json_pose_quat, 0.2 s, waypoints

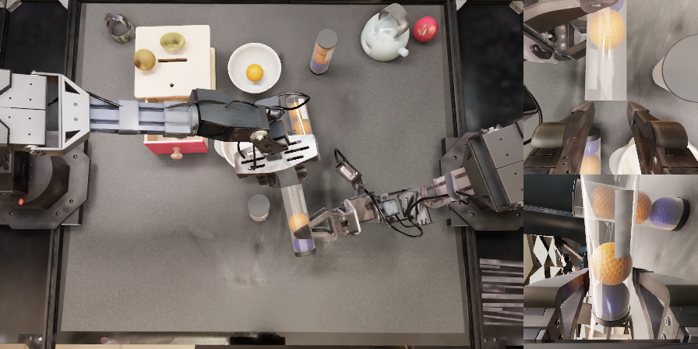R -111 -65 88, -23 97 -10, 18 -6 -98, 41. L -11 -45 89, -21 -28 -94, -18 95 -25, 36. Camera -155 9 943, 18 0 -98, 0 -100 0
{"right": {"position": [-0.111, -0.065, 0.088], "rotation": [0.670, -0.728, -0.144, 0.025], "gripper": 0.041}, "left": {"position": [-0.011, -0.045, 0.089], "rotation": [0.116, 0.076, -0.981, 0.136], "gripper": 0.036}}

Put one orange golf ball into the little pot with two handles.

{"right": {"rotation": [0.670, -0.728, -0.144, 0.026], "gripper": 0.000}, "left": {"position": [-0.010, -0.048, 0.098], "rotation": [0.118, 0.076, -0.979, 0.146], "gripper": 0.035}}
